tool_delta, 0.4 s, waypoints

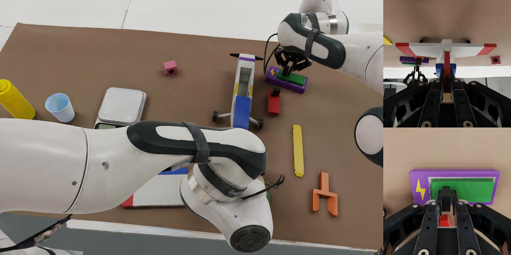R 368 800 697, 0 100 0, 92 0 -39, 17. L 146 703 341, 11 59 80, -99 -1 14, 9. Camera 856, 2 87 49, 100 -2 0

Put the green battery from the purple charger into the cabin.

R500499477500500500483 L500500500501499500491
